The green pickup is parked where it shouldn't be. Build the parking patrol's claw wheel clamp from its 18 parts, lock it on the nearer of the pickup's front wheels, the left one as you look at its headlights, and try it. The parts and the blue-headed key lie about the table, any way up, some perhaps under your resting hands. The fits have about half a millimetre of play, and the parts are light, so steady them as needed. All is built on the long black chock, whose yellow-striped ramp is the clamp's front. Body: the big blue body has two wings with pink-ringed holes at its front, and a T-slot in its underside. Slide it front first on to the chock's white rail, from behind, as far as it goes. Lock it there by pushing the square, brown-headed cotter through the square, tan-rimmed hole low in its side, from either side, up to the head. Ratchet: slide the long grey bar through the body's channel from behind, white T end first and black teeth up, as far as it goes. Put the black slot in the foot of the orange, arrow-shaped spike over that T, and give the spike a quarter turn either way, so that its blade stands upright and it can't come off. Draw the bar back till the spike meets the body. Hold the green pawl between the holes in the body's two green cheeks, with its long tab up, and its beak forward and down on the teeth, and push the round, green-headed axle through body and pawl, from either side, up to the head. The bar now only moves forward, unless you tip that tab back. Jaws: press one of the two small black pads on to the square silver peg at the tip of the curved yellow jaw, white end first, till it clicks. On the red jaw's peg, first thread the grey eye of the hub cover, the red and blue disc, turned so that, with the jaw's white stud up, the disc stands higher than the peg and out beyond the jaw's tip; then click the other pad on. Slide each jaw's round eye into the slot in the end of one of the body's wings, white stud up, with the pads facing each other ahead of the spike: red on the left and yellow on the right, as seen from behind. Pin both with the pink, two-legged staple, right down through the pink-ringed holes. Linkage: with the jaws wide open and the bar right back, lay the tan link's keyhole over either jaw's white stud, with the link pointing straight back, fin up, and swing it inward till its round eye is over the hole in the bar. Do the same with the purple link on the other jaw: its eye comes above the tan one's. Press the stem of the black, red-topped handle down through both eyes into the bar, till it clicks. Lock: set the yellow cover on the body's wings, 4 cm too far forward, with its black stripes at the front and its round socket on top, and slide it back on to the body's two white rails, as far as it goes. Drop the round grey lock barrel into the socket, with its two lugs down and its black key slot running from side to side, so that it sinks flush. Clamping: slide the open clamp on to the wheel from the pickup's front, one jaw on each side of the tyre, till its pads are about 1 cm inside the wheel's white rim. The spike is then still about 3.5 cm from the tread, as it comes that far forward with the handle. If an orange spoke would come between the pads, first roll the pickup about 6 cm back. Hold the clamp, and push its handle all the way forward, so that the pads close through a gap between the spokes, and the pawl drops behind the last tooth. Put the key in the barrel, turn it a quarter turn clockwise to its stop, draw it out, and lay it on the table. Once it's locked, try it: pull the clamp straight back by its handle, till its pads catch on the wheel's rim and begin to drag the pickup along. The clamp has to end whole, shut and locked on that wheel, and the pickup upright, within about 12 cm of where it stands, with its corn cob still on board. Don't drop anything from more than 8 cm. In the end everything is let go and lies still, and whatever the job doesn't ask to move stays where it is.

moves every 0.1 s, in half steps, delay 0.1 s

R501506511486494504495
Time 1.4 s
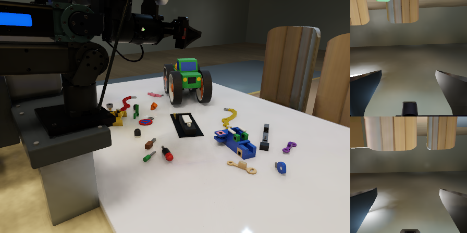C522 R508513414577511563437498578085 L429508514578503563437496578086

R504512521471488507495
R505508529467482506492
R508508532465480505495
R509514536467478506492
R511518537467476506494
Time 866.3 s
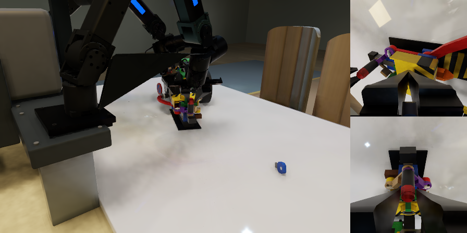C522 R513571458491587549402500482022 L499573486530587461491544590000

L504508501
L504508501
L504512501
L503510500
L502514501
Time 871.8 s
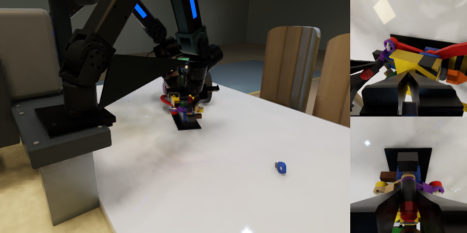C522 R512578464491586551401500483020 L501575485533584457493547588000

R495500522 L492518507509500505500
R495500522 L491520508509500505500
R495500519 L492520507509500505500
R496500517 L492518507509500505500
R497500513 L491518508509500505500
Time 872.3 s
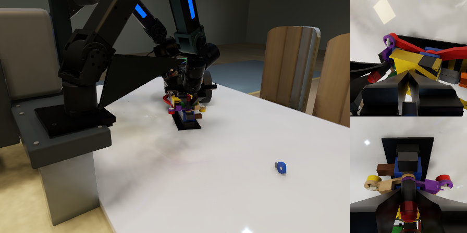C522 R511578469491586551401500483020 L501575485533584457493547588000

R497500516 L492520507509500505500
R495500522 L492520507509500505500
R496498525 L492518507509500505500
R494498523 L492520507509500505500
R494498523507496498490 L491520508509500505500
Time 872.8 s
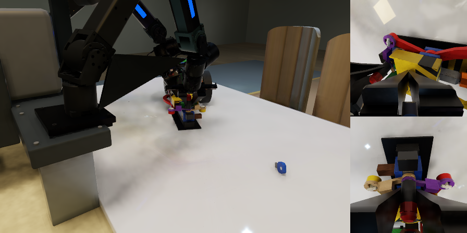C522 R512578470491587548401498485019 L501575485533584457493547588000

R494498523507496498490 L491520508509500505500
R494498523507496498490 L492518507509500505500
R494498523507496498490 L492520507509500505500
R494498523507496498490 L491520508509500505500
R494498523507496498490 L492518507509500505500
R495498522507496498490 L492520507509500505500
R495498522507496498490 L491520508509500505500
R494498523508496496490 L491520508509500505500
R494498523508496496490 L492518507509500505500
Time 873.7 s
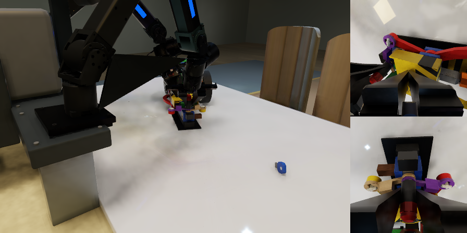C522 R512578470491587548401498485019 L501575485533584457493547588000

R494498523508496496490 L491520505508500506500
R495498522507496498490 L489520507508500506500
R496498515507496498490 L489520507509500505500
R497498510508496496490 L491520508509500505500
R499498504508496496490 L492520507508500506500
R498498499507496498490 L491520505508500506500
R500500497 L489520507509500505500
R501500493 L489520507509500505500
R502500488 L489520507508500506500
